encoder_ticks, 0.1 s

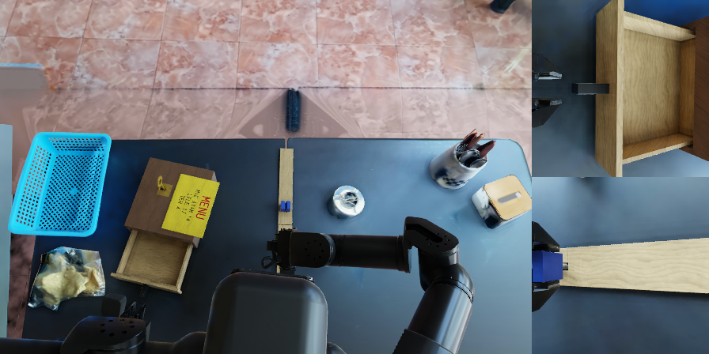R joints -60 -31 107 -106 53 0 66, 352 -44 47, 30 2 -96, -4 100 1, 26. L joints -29 92 -125 -120 58 -32 34, 138 360 38, 61 -11 -79, -17 -99 0, 19. Camera 40 -1 1257, 40 2 -92, 8 -100 1
1361,1693,3268,842,2646,2053,2801,26,1713,3100,622,684,2707,1686,2434,19

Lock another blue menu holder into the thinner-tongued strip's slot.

1357,1700,3264,862,2624,2033,2790,0,1713,3100,622,684,2707,1686,2434,20
